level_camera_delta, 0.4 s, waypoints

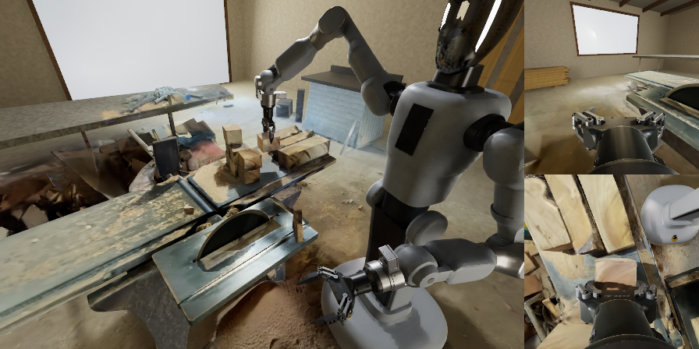R 32 546 1214, 2 100 1, 32 1 -95, 84. L 100 604 362, -95 24 -18, -18 2 98, 102. Camera 720, 0 53 85, 100 0 0

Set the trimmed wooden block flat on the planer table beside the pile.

R445508572500501501459
